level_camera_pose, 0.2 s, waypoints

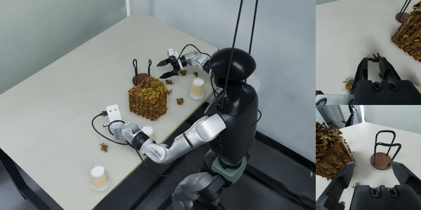R 17 1046 1190, -92 37 -13, -13 3 99, 82. L -180 1072 898, -25 61 75, 95 -1 32, 22. Camera 1145, 0 73 68, 100 0 0
R504761548408537487487503599082 L455768474475561575595499532022

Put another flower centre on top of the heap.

L469751487482557580597499523019
